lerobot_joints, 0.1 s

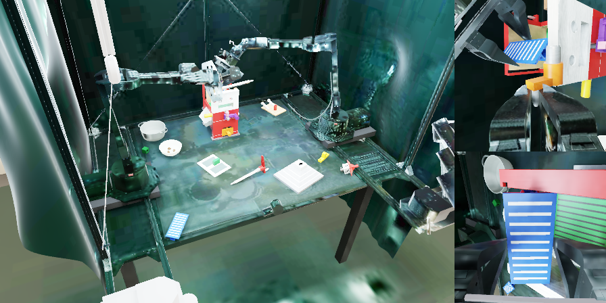R joints -37 13 -7 26 53 45, 254 6 250, 3 62 -78, -2 -78 -62, 45. L joints 0 -4 13 57 63 -12, 154 64 301, 74 -38 -56, -62 -5 -79, 7. Camera -1021 484 936, 73 -30 -62, -38 -93 0
{"right_j1.pos": -36.9, "right_j2.pos": 12.6, "right_j3.pos": -7.5, "right_j4.pos": 26.3, "right_j5.pos": 52.7, "right_j6.pos": 45.3, "right_grip.pos": 82, "left_j1.pos": 0.0, "left_j2.pos": -4.2, "left_j3.pos": 12.9, "left_j4.pos": 56.5, "left_j5.pos": 63.3, "left_j6.pos": -11.7, "left_grip.pos": 12}

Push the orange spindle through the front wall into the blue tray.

{"right_j1.pos": -36.9, "right_j2.pos": 13.0, "right_j3.pos": -4.8, "right_j4.pos": 28.2, "right_j5.pos": 50.4, "right_j6.pos": 42.8, "right_grip.pos": 0, "left_j1.pos": 0.0, "left_j2.pos": -4.2, "left_j3.pos": 12.9, "left_j4.pos": 56.5, "left_j5.pos": 63.3, "left_j6.pos": -11.7, "left_grip.pos": 0}
